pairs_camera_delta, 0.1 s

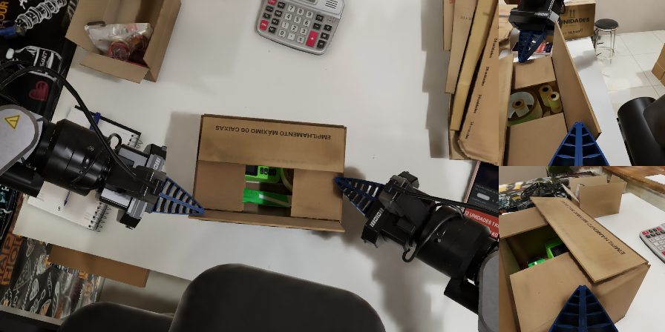R 147 28 978, -75 -43 50, 57 -81 15, 0. L -80 64 918, 86 38 34, -34 92 -17, 0. Camera 1122, 0 -19 -98

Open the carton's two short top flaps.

R: position x=-9 y=-15 z=+4 rotation rx=+0.2 ry=-0.1 rz=+0.1 | L: position x=-4 y=+35 z=+10 rotation rx=-0.2 ry=-0.1 rz=+0.0
